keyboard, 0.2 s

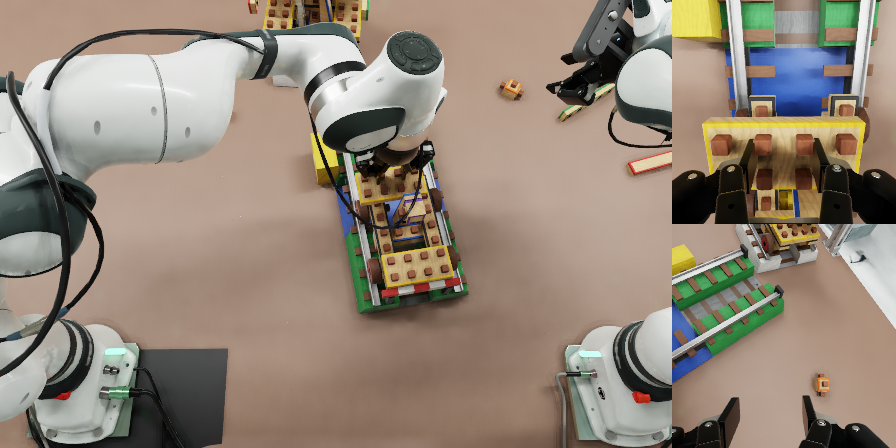R 382 710 542, -32 85 42, 48 -23 84, 56. L 95 841 412, 1 100 2, 99 -2 16, 45. Camera 1035, -1 94 35, 100 1 0

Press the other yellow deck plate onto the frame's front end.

L> d1 f14 x39
